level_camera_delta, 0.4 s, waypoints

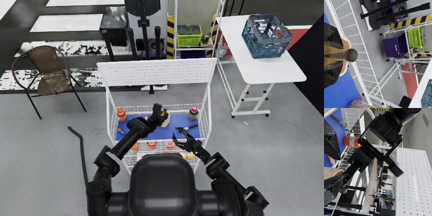R 59 1086 565, -73 -1 69, 68 -12 72, 41. L -11 1157 754, 32 59 74, 92 0 -40, 25. Camera 1277, -2 82 57, 100 2 0

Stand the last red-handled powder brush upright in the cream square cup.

R504505503530501469512 L484464474500505502501
